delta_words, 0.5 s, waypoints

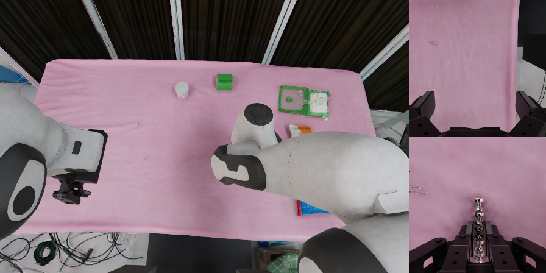R 138 824 261, -1 100 0, -84 -1 -54, 11. L -250 535 125, 0 100 1, -5 1 -100, 85. Camera 846, 2 93 38, 100 -2 0

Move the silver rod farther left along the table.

R left 41 up 35 away 5 tipaway 0 close 11
